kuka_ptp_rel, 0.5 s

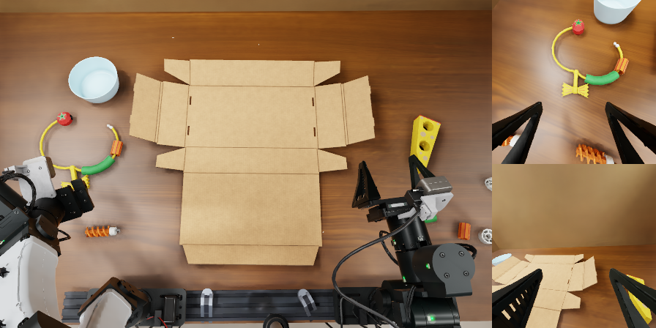R joints 1 0 1 0 -6 6, 242 -223 218, 99 15 0, 15 -98 -11, 93. L joints 46 68 26 -12 14 22, 230 417 82, 57 22 -79, 32 -95 -3, 89. Camera 65 30 788, 30 0 -95, -1 -100 0

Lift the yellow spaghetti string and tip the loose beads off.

L: PTP_REL {A1 -0.67, A2 8.41, A3 0.15, A4 6.73, A5 0.29, A6 1.24}
L: GRIP(87.9)
